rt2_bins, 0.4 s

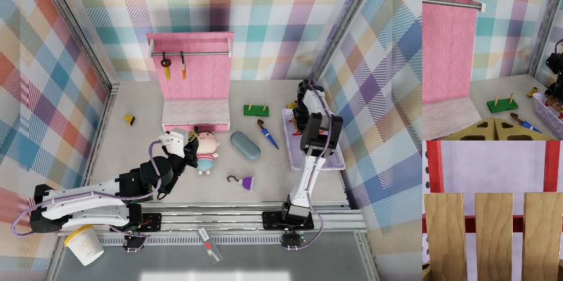R 431 -435 63, 2 -26 -97, -100 -6 0, 65. L 192 55 373, 90 -44 -3, -43 -89 16, 0. Camera -161 1 954, 50 0 -87, -1 -100 -1

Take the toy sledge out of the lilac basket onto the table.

0 118 145 169 125 118 134 190 128 128 128 128 128 128 255
